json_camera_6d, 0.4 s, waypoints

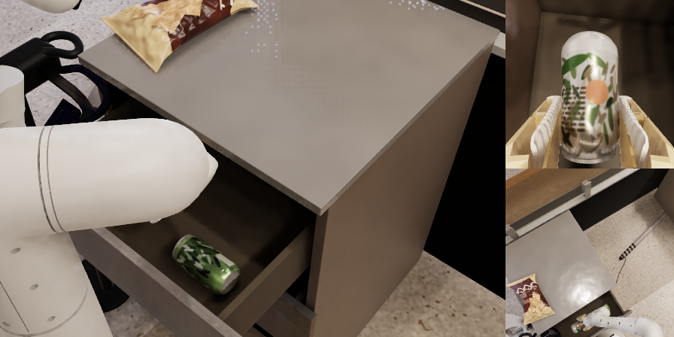R -211 60 1196, -38 24 89, 63 -64 44, 67. Camera 758, 0 -68 -74
{"arm": {"position": [-0.211, 0.060, 1.196], "rotation": [-0.676, -0.732, -0.090, 0.633, -0.639, 0.438], "gripper": 0.067}}

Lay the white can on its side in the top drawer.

{"arm": {"position": [-0.212, 0.096, 1.228], "rotation": [-0.664, -0.743, -0.086, 0.640, -0.624, 0.449], "gripper": 0.064}}
